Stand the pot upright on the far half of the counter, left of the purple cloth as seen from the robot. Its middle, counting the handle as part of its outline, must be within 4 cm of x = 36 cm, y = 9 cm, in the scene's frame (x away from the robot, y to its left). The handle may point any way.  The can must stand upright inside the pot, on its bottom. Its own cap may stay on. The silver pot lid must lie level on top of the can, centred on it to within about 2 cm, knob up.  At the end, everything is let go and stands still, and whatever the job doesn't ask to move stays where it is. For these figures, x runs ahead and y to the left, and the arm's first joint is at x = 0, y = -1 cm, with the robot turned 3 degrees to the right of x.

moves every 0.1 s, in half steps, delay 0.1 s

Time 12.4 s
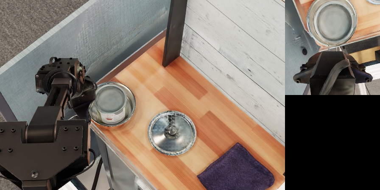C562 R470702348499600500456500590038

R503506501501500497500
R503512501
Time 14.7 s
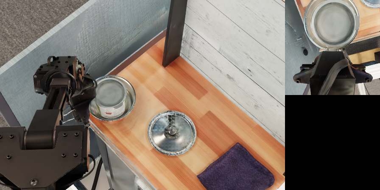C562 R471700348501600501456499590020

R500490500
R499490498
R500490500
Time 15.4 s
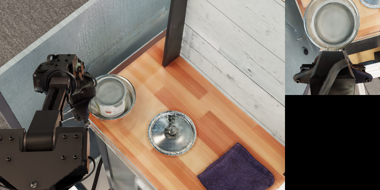C562 R471699348501600501456500590020

hold
R520502491499486498490
R539502483499470498490
R551502482498466501490
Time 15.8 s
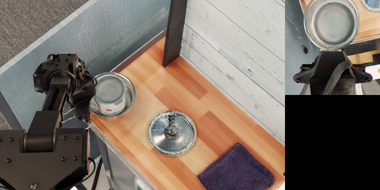C562 R472698348501600502448499585020

R555502482498468501490
R556502484499470498490
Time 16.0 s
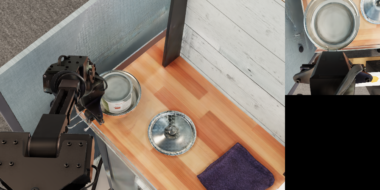C562 R477698347501600501436499577020

R554502485500472500490
R555504489500470500490
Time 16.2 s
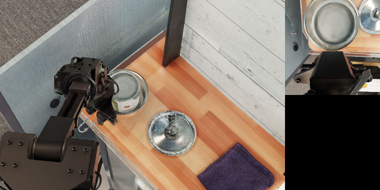C562 R482698346500600501426499568020

R556506492500470500490
R554506493498470501490
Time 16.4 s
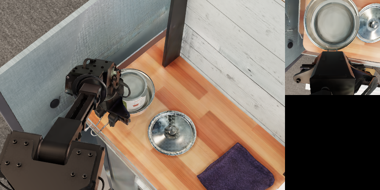C562 R487698345500600501418499557020

R554506491498470501490
R553506494498470501490
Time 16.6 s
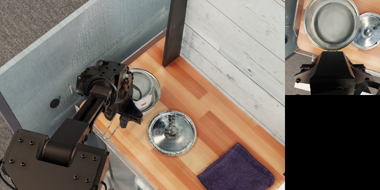C562 R491698344500600501411499546020

R554506497498470501490
R554508499496470501490
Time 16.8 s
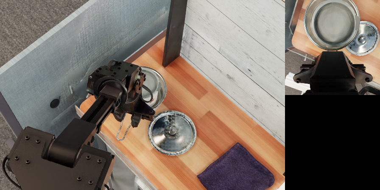C562 R496697344500600502406499534020

R555508501498470501490
R553508502498470501490
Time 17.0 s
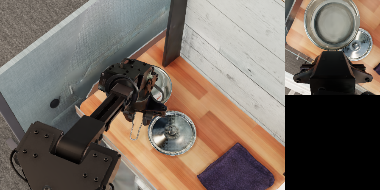C562 R501697345500600502402499521020

R552506504498470501490
R552506506498468501490
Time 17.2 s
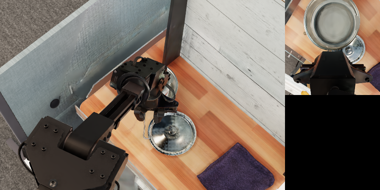C562 R506697346500600502400500508020

R552510506496468501490
R551510507497470503490
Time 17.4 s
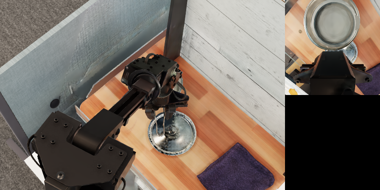C562 R510697347500600502400500495020

R549510509499470503490
R548512512499468503490
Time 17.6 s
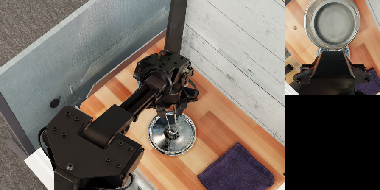C562 R515697348500600502402500482020

R549510514498468501490
R545514515496468501490
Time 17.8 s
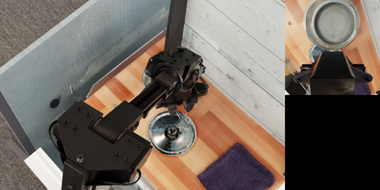C562 R520698350500600502405500469020

R541518516499470503490
R526518509499482503490
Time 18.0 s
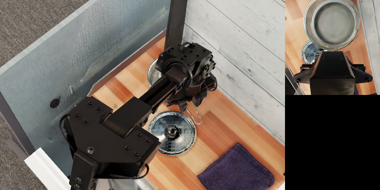C562 R524698353500600502410500457020

R517524501498494501490
R513528500
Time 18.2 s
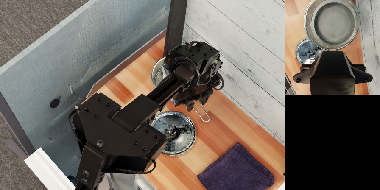C562 R526700353499600501412500453020

R509528501
R509526501500498500490
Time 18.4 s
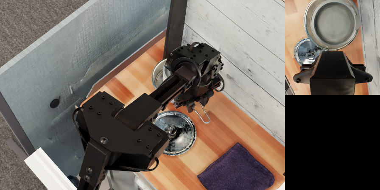C562 R526701353498600500412498452020

R509522503
R512522505
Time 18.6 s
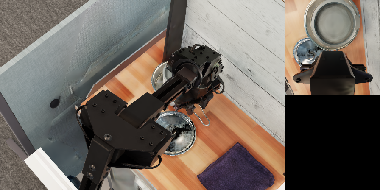C562 R527703353497600498413497451020

R512520505503498497490
R512522505
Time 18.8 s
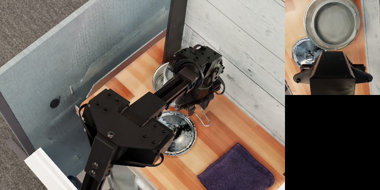C562 R527704353497600498413496451020

R510516505
R508512504
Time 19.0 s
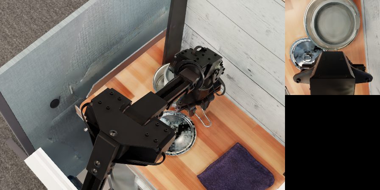C562 R527706353497600498413496451020

R508508504
R508506504
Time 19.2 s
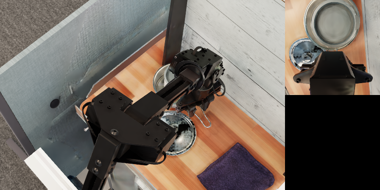C562 R527706353497600498413496451020

R508508504
R508508504
R504506501
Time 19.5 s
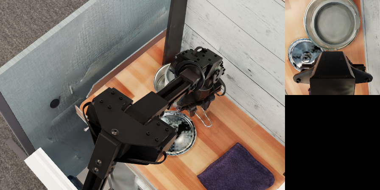C562 R528706354498600499413498451020

R502504499
hold
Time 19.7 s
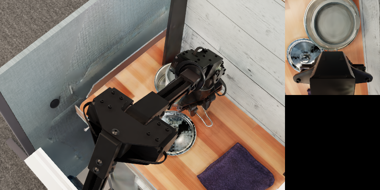C562 R528706354498600500413498450020

hold
hold
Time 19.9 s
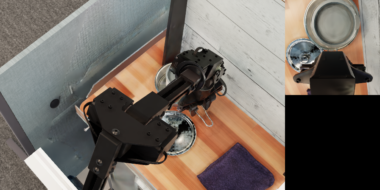C562 R528706354498600500413499450020

R502494499500498500515
R503486501502498499515
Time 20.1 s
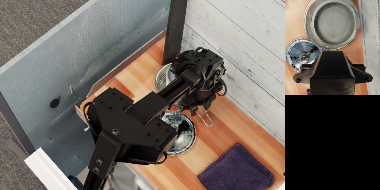C562 R528706354498600500413499450021

R490474495500504500510
R477464488497506503500
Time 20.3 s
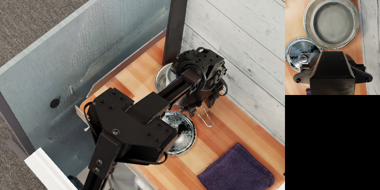C562 R529706354499600500413499450032

R464468478499516503500
R452478467498526501500
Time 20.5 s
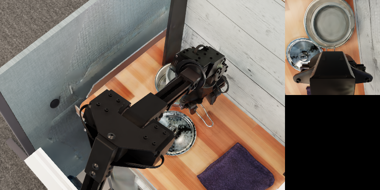C562 R529703354500600502412501453033

R450492463496524501500
R454500473499520503500
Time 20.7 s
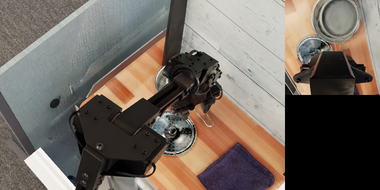C562 R524701349498600500407499463033

R462504481500516500500
R475500489500508500500
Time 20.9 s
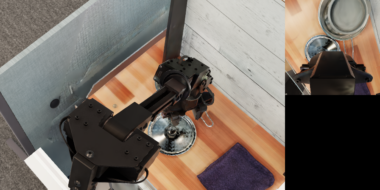C562 R521702346498600500405498470033

R481504493500504500500
R484510495500504500500
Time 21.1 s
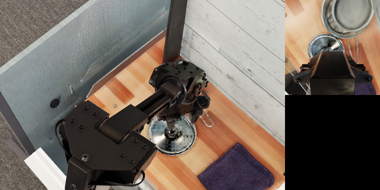C562 R519702345498600500404498473033

R480514492498504501500
R483512493498506501500
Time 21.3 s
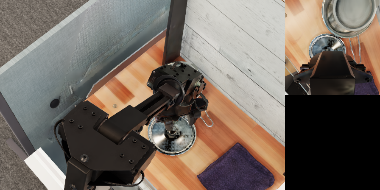C562 R519703345498600500403498475033

R483510493
R483512493501504502500
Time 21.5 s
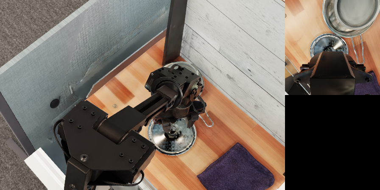C562 R518705344498600500403498477033

R484510495501506502500
R486506496
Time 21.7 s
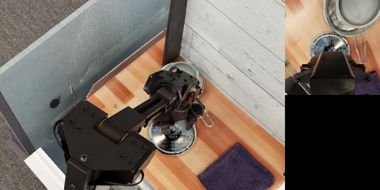C562 R517706343499600500402499478033

R491504497
R491502499
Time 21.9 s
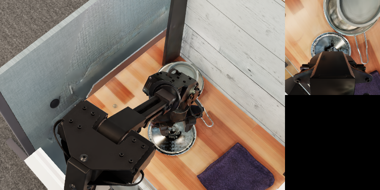C562 R517706343498600500402498479033

R492500501
R492500501
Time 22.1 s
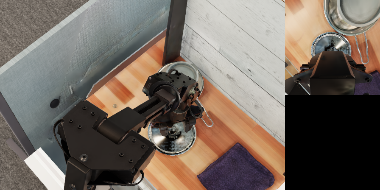C562 R517706343498600500402498479033

R491500499
R493502498
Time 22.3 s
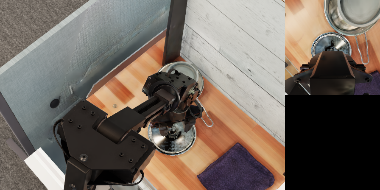C562 R516706343498600500402498479033

hold
hold
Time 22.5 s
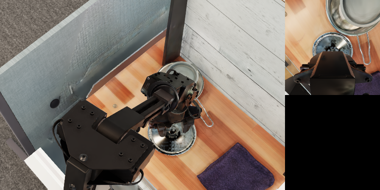C562 R516707343498600499402498479033

hold
R500506500499498498500
R502512499
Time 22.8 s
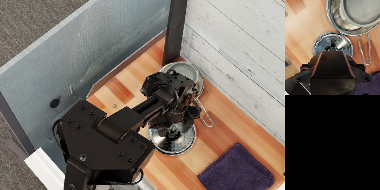C562 R516707343498600499402498479033

R501516497497498499500
R499514498
